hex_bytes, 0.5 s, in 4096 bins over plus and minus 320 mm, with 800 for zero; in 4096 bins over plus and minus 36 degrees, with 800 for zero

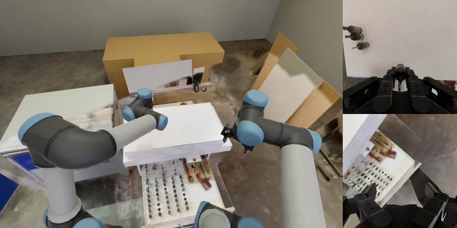R 295 674 432, 0 100 -3, 77 -2 -63, 85. L -139 854 683, -1 100 0, 98 1 19, 17. Camera 987, 0 73 69, 100 0 0

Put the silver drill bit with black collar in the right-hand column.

8008008008008008000006838CA6C4800800800FFF
